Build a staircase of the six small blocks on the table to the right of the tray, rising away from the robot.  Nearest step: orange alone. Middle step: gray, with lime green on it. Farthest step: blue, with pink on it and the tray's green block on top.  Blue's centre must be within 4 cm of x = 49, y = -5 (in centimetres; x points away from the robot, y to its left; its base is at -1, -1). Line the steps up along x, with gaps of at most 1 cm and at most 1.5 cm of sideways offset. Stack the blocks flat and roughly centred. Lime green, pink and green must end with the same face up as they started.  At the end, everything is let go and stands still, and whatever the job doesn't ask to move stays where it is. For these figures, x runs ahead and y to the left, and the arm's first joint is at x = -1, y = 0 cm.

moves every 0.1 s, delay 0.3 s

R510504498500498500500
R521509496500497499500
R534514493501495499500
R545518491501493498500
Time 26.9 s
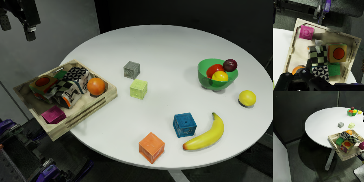C543 R419553357483598493412488546087e379440263

R551520490501492498500
R541515492500494498500
R541515493500494498500
R543514495501493498500
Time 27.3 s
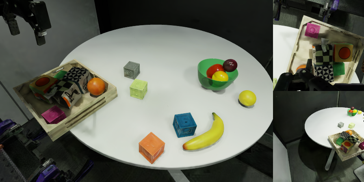C543 R426557355484598493410488542087e381439266

R549515494501492497500
R542512495501493498500
R543513495500493498500
R545514495500493498500
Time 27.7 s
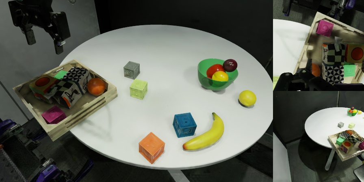C543 R436562352486599493408489537087e385439270

R551516494500492497500
R543513495500494498500
R545515494500493498500
R546515494501493498500
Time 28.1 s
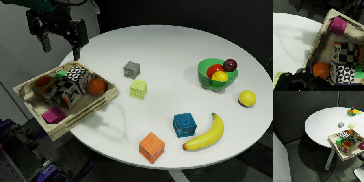C543 R447566350488599493406490532087e389439275

R551517493501492497500
R543513494500493498500
R544514493500493498500
R547515494500492497500
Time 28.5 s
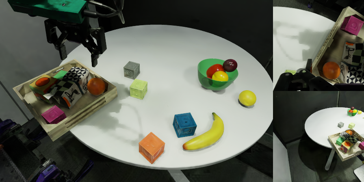C543 R457571348489599494404491526087e394440280

R552517493501492497500
R543514493500493498500
R545515493500493498500
R546515494501493498500
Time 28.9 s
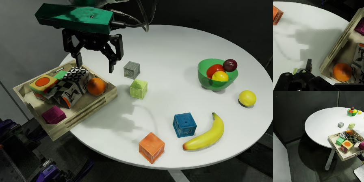C543 R468575346491599494402492520087e399441286

R551517494502492498500
R542514495502494499500
R543515495502494499500
R545516496502494499500
